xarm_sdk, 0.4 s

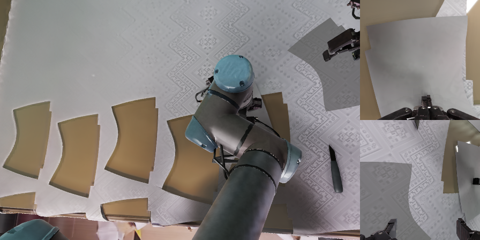R 660 -89 127, -7 40 -91, -15 90 41, 87. L 551 158 17, 1 -5 -100, 0 100 -5, 0. Camera 359 172 806, 20 21 -96, 4 -98 -21
right.set_servo_cartesian([660.0, -88.6, 127.4, 155.9, 0.0, -170.4])
right.set_gripper_position(843)
left.set_servo_cartesian([550.7, 157.8, 17.1, -177.0, 0.3, -179.8])
left.set_gripper_position(1)

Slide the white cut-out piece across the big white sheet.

right.set_servo_cartesian([659.9, -88.6, 127.4, 155.9, 0.0, -170.5])
right.set_gripper_position(847)
left.set_servo_cartesian([548.1, 173.4, 15.7, -177.3, 0.0, -179.8])
